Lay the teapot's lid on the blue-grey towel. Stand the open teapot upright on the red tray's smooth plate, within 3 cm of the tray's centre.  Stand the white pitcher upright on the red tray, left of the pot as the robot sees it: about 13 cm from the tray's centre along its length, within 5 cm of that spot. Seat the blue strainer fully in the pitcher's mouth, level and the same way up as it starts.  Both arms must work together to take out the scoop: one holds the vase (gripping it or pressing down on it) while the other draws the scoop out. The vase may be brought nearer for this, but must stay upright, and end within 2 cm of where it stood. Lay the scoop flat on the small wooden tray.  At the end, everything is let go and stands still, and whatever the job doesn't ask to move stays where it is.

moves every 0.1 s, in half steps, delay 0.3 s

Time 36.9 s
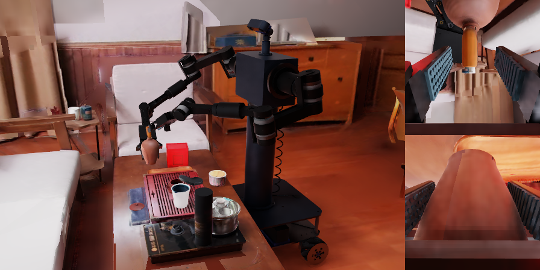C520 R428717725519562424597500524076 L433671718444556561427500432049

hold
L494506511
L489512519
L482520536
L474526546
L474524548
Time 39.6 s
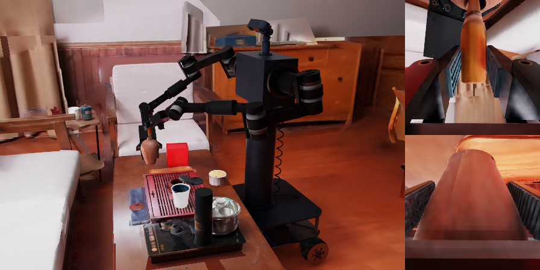C520 R428717726519562424597500524076 L424671731444556561426500433026

L502432494
L502432494
L501430496
R490494505 L515434495494504504500
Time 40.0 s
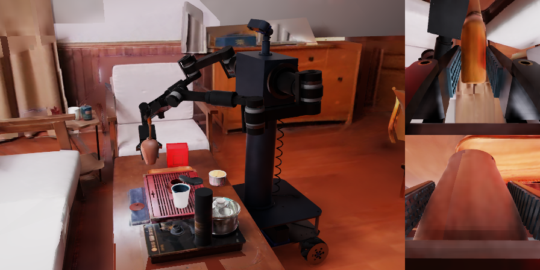C520 R428717726519562424597500524076 L425657731444556562426500433026

R482490508500502500490 L531438492489506507500
R464506516500514500490 L551490489477514515500
R449526528500522500490 L571538492464524523500
R448540530500524500490 L574574491451532529500
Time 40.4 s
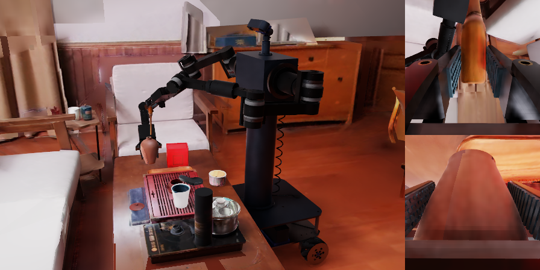C520 R426716727518562424597500523076 L428642730445557561425497434026

R452546525500526500490 L572592490441540531500
R468552518500520500490 L565594492439544531500
R478554513500514500490 L558592494440548529500
R491538507500508500490 L553594496440550524500
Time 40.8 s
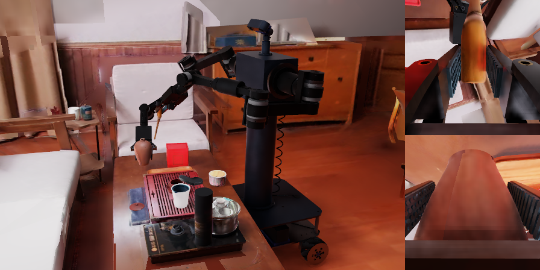C520 R416722732506562422600500507075 L443652728445564553417465457026

R499522502 L550594497440550523500
R501510498 L549594499441552521500
L546596498442554519500
L543602499444556513500
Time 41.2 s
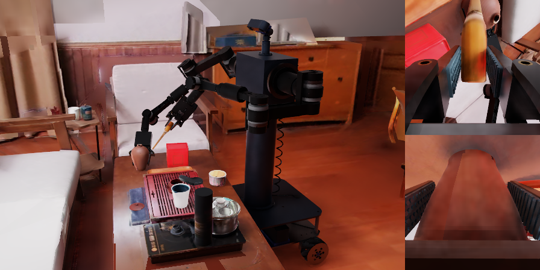C520 R411731734498562421600500498075 L455672726447575540422439512026

L542606501443556511500
L540612502446556508500
L538618501449556505500
L527608502463542503500
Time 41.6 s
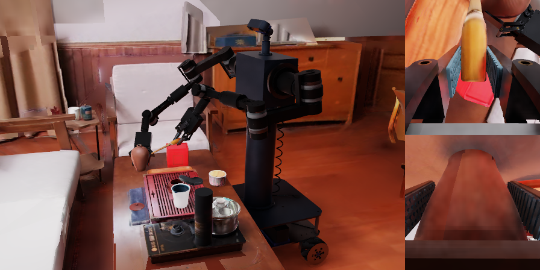C520 R411731734498561421600500498075 L464694725451583526448449568026

L518596504474530501500
L509566503487516500500
L506540502
L502518501
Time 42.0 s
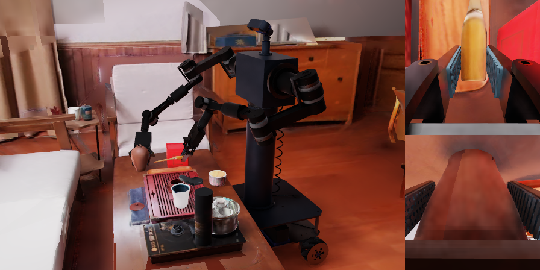C520 R411731734498561421600500498075 L471718725455588513481476595026

L501504498
hold
hold
L500510500
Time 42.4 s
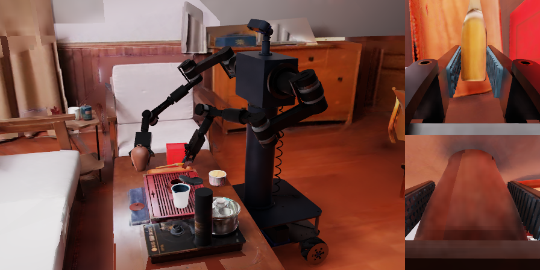C520 R411731734498561421600500498075 L472726725456589512484479596026

L500520500
L501528503
L501534503
L502524501
L500514500
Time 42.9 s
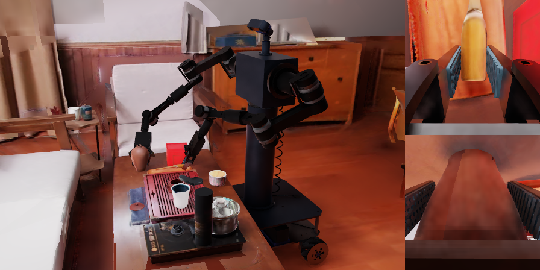C520 R411731734498561421600500498075 L472729725456589512484479596026

L499506502
hold
hold
hold
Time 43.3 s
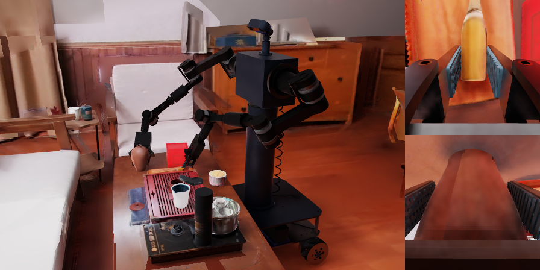C520 R411731734498561421600500498075 L472733725456589512484479596026

R500498500500500500514 L500500500498502499514
R500498500500500500509 L500500500500502500512
R500500500500500500508 L500500500500500500509
R500500500500500500505
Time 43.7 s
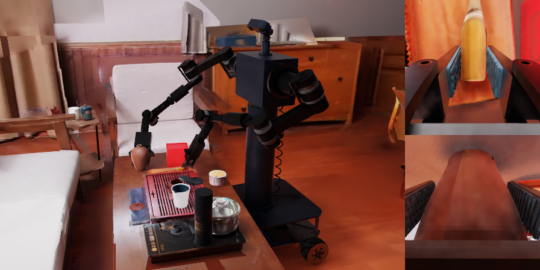C520 R411731734498561421600500498075 L471733725456589512485479597027

hold
hold
hold
R501496513 L503490499
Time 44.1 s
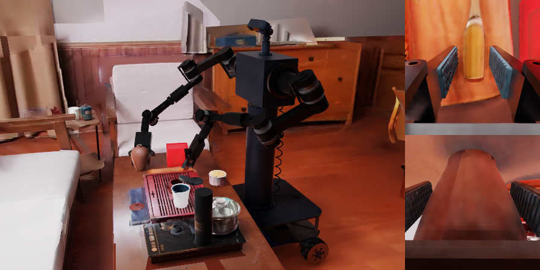C520 R411731734498561421600500498081 L472733726456589513486479597036

R501492526 L505478498
R498486544 L509456499
R497482561 L512440496
R500478564 L510420495
R500476564 L508406495
R498458561 L508410496
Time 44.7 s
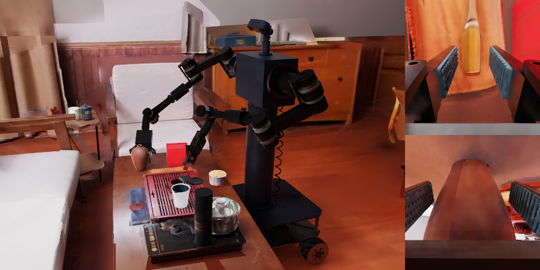C520 R412729740499562421600500499081 L474726726456589513486479597036

R499442559 L508418496
R498428551 L503442497
R498420540 L501466496
R497440526 L503484499
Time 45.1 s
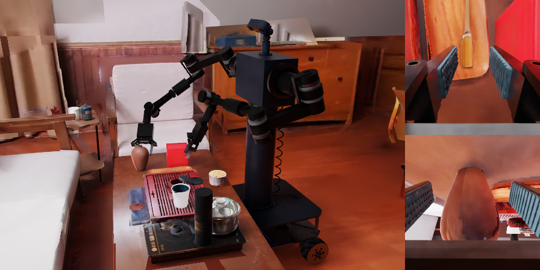C520 R412721753499561421600500499081 L476708725456589513486479597036

R497462520
R498482510
R499496502
hold
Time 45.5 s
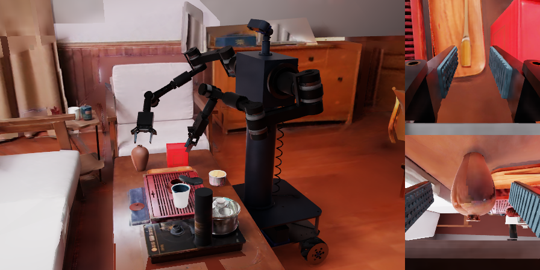C520 R412707760498561421600500498081 L477701725456589512486480597036

hold
hold
hold
hold
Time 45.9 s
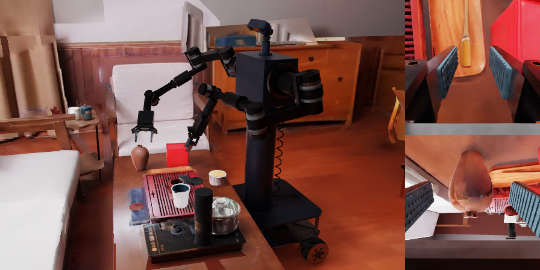C520 R413706761499561421600500499081 L477701725456589512486480597036

hold
hold
hold
hold
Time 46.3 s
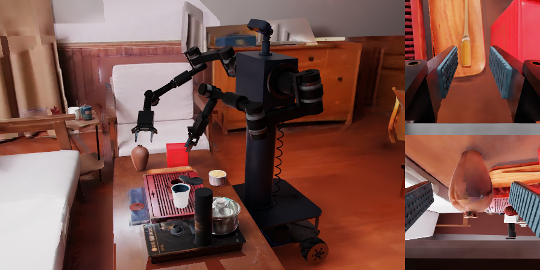C520 R413706761499561421600500499081 L477701725456589512486480597036

hold
hold
hold
hold
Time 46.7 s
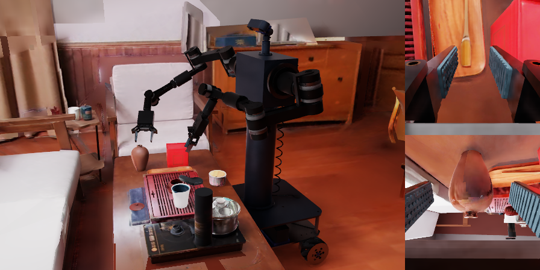C520 R413706761499561421600500499081 L477701725456589512486480597036

done
